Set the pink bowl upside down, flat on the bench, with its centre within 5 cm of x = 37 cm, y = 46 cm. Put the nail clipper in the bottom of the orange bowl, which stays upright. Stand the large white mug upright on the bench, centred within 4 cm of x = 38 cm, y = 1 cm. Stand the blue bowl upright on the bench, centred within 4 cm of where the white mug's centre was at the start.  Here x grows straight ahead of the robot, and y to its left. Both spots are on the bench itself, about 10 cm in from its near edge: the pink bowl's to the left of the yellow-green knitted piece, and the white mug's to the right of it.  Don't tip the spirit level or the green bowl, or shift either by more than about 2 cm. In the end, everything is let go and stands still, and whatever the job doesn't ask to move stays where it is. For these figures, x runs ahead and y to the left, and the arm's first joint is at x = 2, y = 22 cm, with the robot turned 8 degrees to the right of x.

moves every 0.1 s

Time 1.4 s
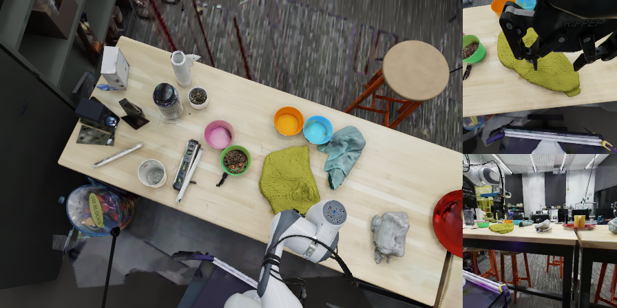C576 R563849272493600495412497547086e511758172

R494500503501500500460
R487500507501500499460
R470501517503500498460
R453501526504500497469
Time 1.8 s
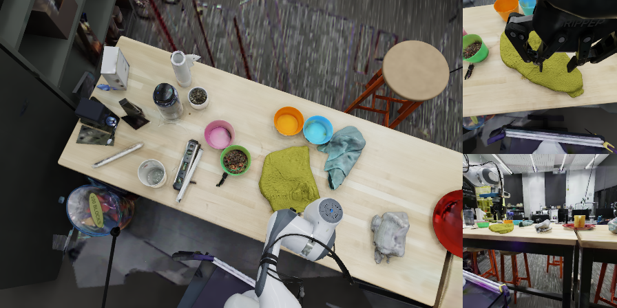C576 R559849275494600495411497546057e511758172

R435502535506501496479
R424501540507501495489
R419501541508502495500
R418501542508502495500
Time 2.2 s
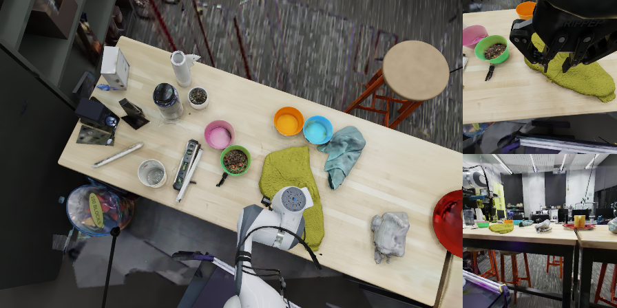C576 R537850287499600501411499545041e510758173

R419501542508502496500
R420502544508502496500
R420502547508502497500
R419502550507502497500
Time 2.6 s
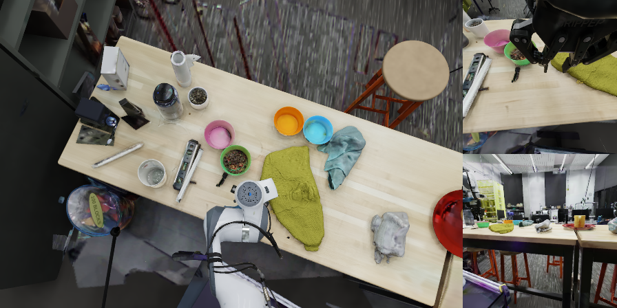C576 R513851299506599510411501545041e508758176

R427511548505502498500
R437519546504501498500
R457522537503501499500
R474522530
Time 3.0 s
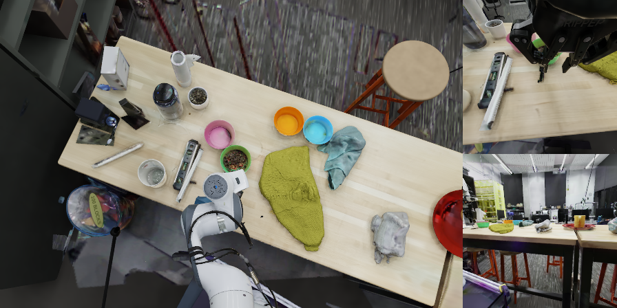C576 R494856309508599515410500544041e508756186

R489513521
R497505515
R500499511
R500496508
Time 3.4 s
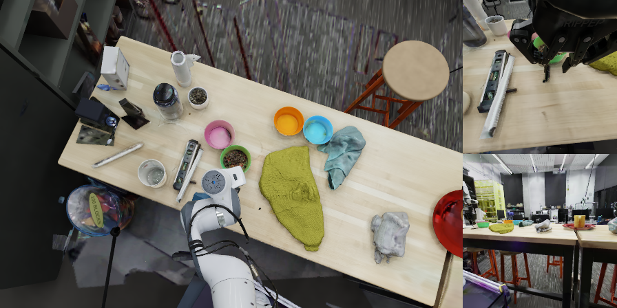C576 R492859312507599515411500545041e510756192

R500496506
R500497505
R500499503
hold
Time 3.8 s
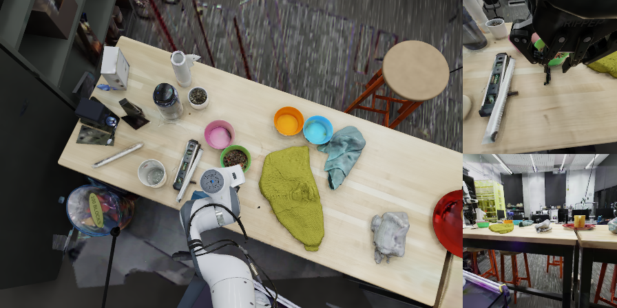C576 R492858313508598516411500546041e509756192

hold
hold
hold
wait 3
R499504502500501500500
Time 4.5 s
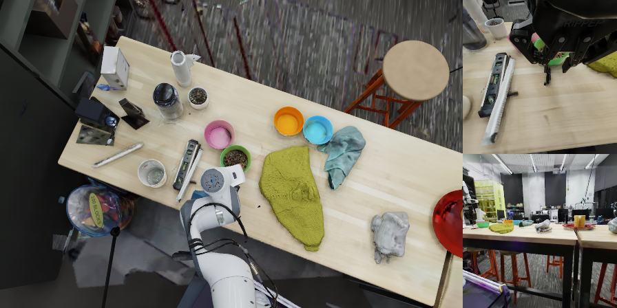C576 R492859314508598516411500546041e510756193

R497509505500503500500
R497522508500503500500
R497533512500503500500
R498535511
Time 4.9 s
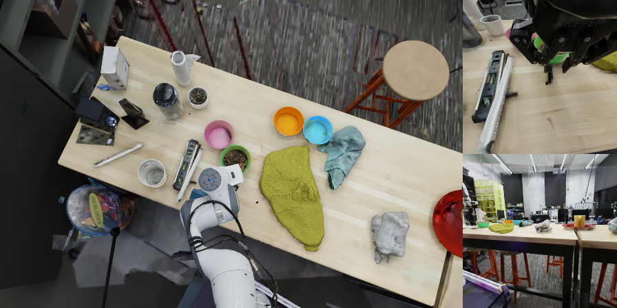C576 R492864315510598515412501548041e510756197

R499533509
R500522505
R500512502
R500505500501500501486
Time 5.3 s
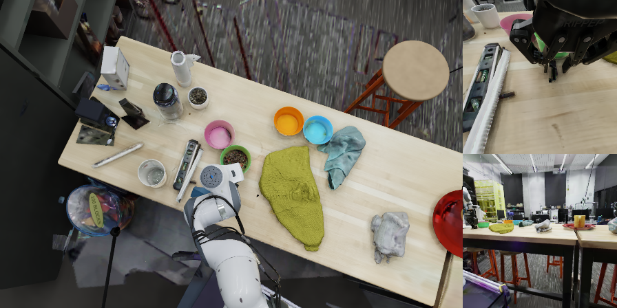C576 R492870317509599514413501549041e513756203

R500501500501500500486
R500501499501500500462
R501502497500500500472
R501502497500500500473
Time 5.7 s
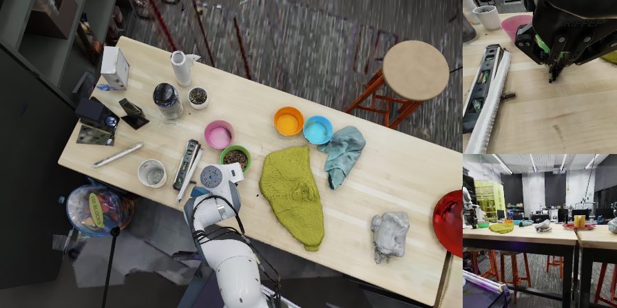C576 R491870318508599515413500549017e513756203

R501503497500500500482
R500498496500500500483
R499494495500500500484
R496480491
R494467487
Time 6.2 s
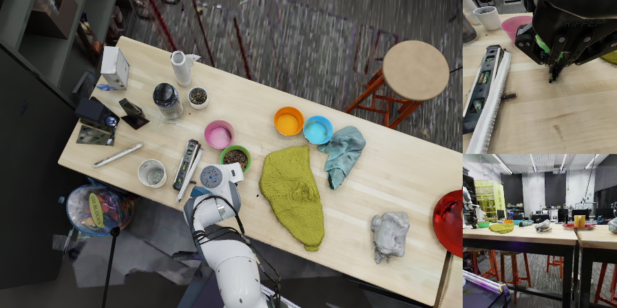C576 R491869318508599515413500549016e513756203

R492455483
R490446481
R492452483
R494461486
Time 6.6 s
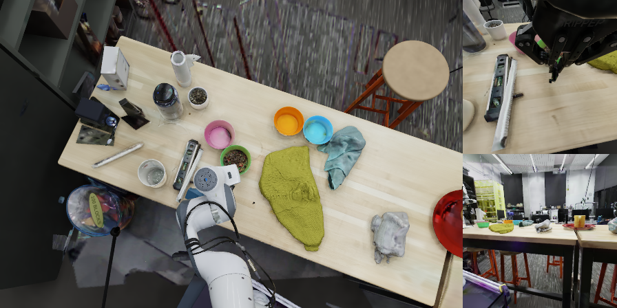C576 R489857315510598516414500551016e509756194

R497475489
R498486492498498502490
R498491494498498502490
R498493494497497502490
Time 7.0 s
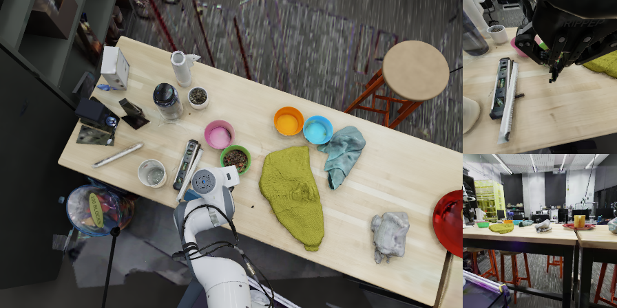C576 R489854314511598517414500551016e508756191

R498494494497497502490
R497494494497497502490
R497493496
R498494498
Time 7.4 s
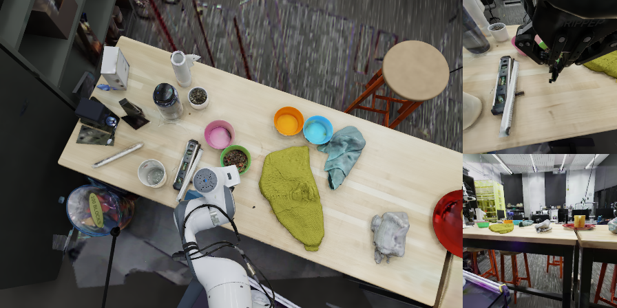C576 R488853312509598515413500549016e508756190

R499496499
hold
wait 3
R505499505
R510498509
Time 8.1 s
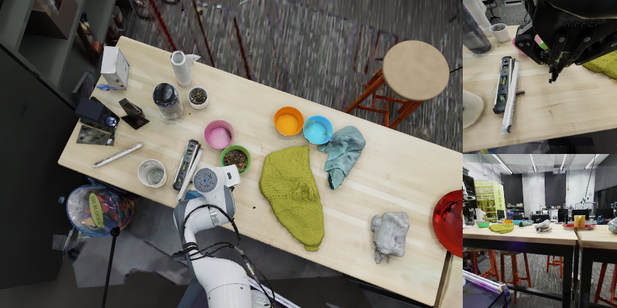C576 R488852312508599515413500549016e509756190

R524494521500499500490
R536491533500497500490
R551490548499496500490
R561491559498495500490
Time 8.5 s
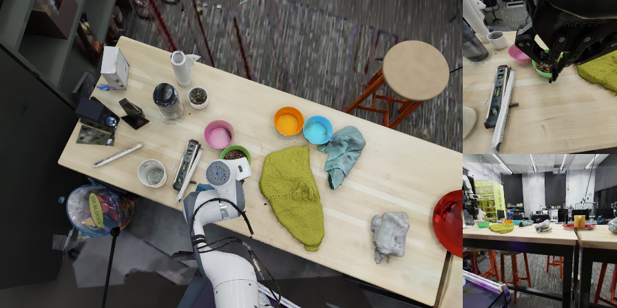C576 R499848320508598516412499547016e511756194

R566494566498495500490
R568497570497495500490
R567501572497495500490
R566502573497494500490
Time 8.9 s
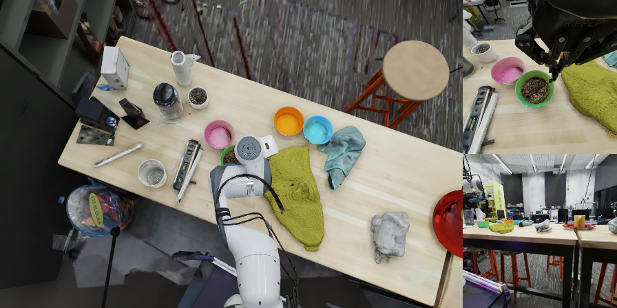C576 R520845337507599515410500543016e519757209

R565504573498494501490
R565506574498494501490
R566510574498494501490
R566513574498494500490
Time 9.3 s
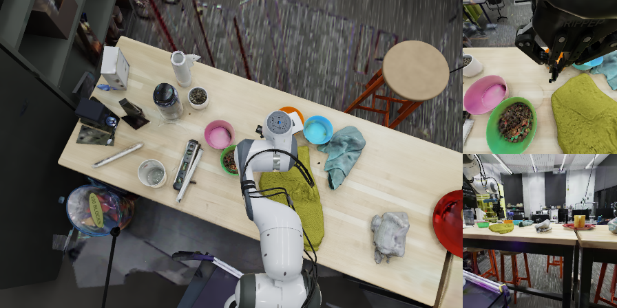C576 R540845354506599514407500537016e530762226

R558533568498495500490
R550552563498496501490
R533564548499497501490
R519568535
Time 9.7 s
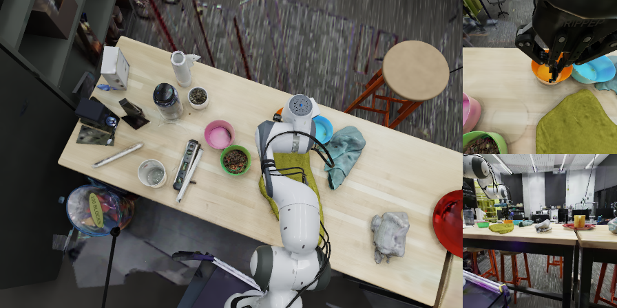C576 R554857367504599512406499534016e540772241

R509553526
R503538520
R502520516502499498490
R502509514503500497490
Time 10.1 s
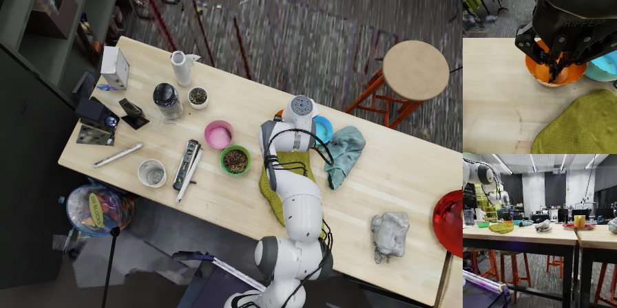C576 R555868370502599511406499533016e543777246

R502504513503500497490
R502504512503500497490
R502506511502500498516
R502506510502500498516
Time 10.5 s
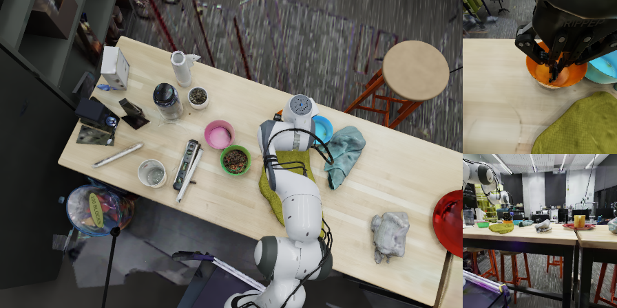C576 R556867371503599511406499533016e542778247

R502507509502501498516
R501506507502501499507
R500504504
R500501502
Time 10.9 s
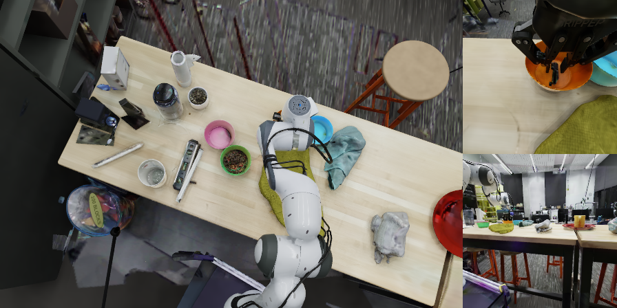C576 R556869373505599513405500532032e543779248

hold
hold
hold
hold
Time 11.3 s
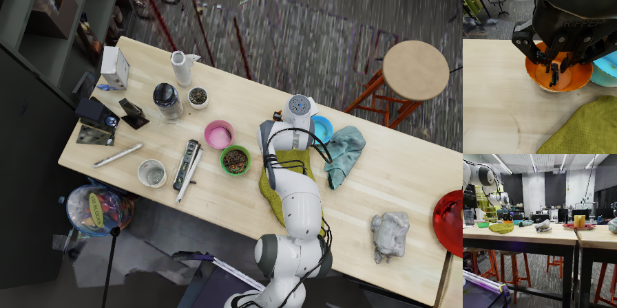C576 R556869374505599513406500533031e543779248

hold
R499493498
R499487498
R499468496
R498451493
R483438483497499501510
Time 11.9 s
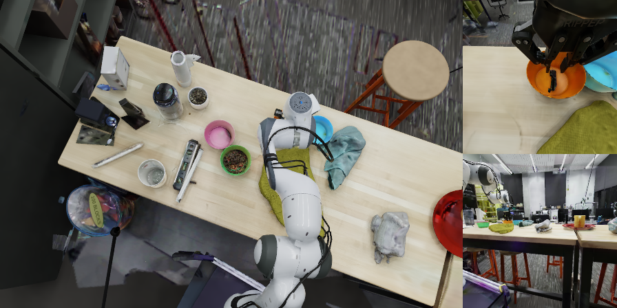C576 R557862375506599515406500534033e542777247

R467431474497497502510
R443445464496495503507
R427461456495493503500
R418478450495492503500
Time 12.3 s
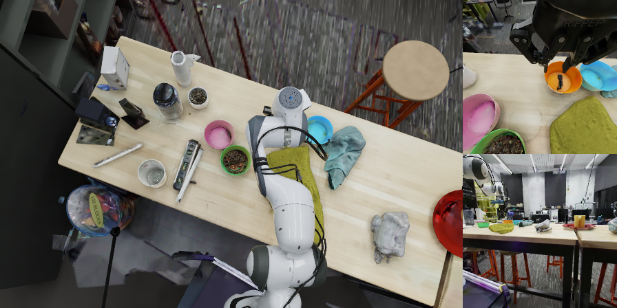C576 R541845370503599514404499529042e536771240

R417487445494493503500
R419490442494493503500
R422490441494493502500
R423488441495494502500
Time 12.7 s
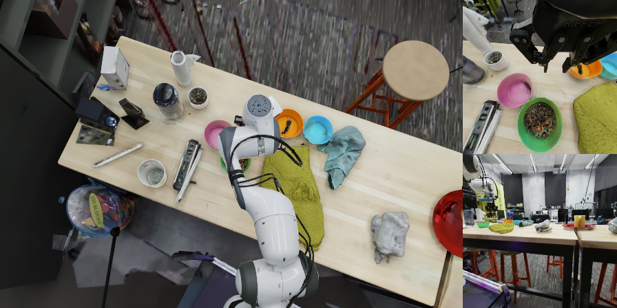C576 R515841360500599511402497521042e528765233

R423488441495494502500
R424488442495494502500
R425488443495494502500
R425489444495494502500
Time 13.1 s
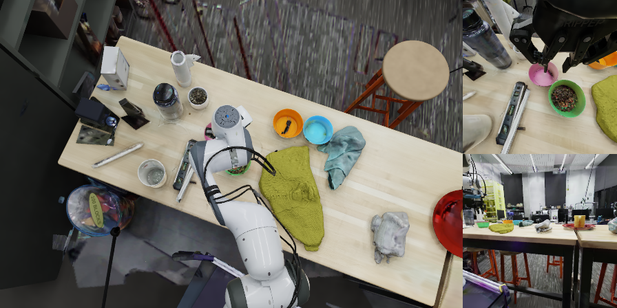C576 R490836347497600509401495514042e522761225

R426489445495494502500
R426489446495494502500
R427489447495494502500
R427489447495493501500
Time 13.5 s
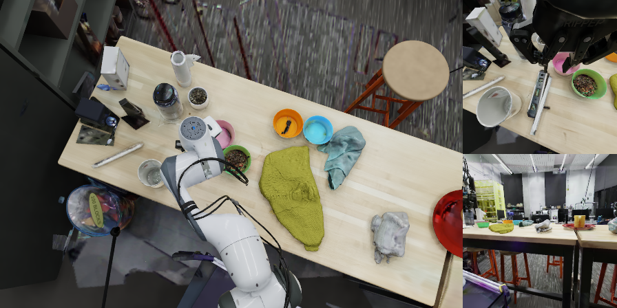C576 R465832335494600506400493507042e517760221

R427490448494493501500
R434498454494494502500
R442505460495495502500
R460511471495496502500
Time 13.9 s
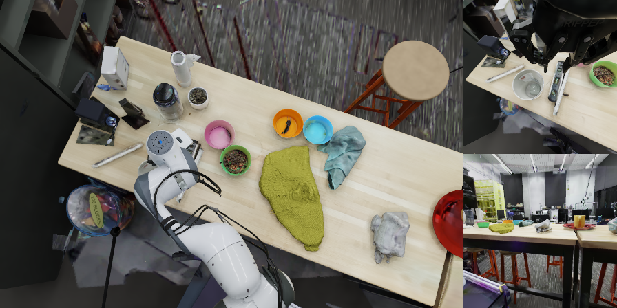C576 R444831323493600504400493501042e513760219

R473515480495497502500
R487514488496498501500
R495510493497499501500
R498507495
